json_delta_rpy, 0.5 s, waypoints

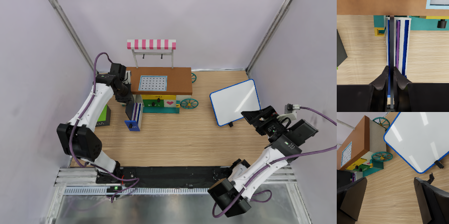R 208 -340 253, 93 18 -32, -11 -69 -71, 80. L 356 242 184, 43 -3 -90, -3 -100 2, 5. Camera -116 13 863, 51 2 -86, -1 -100 -2

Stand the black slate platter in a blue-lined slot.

{"right": {"position": {"x": 0.0, "y": 0.1, "z": -0.1}, "rotation": {"roll": 0.1, "pitch": 0.0, "yaw": 0.1}, "grip": 0.93}, "left": {"position": {"x": -9.5, "y": 5.4, "z": -12.8}, "rotation": {"roll": 1.4, "pitch": 2.7, "yaw": -0.7}, "grip": 0.00}}
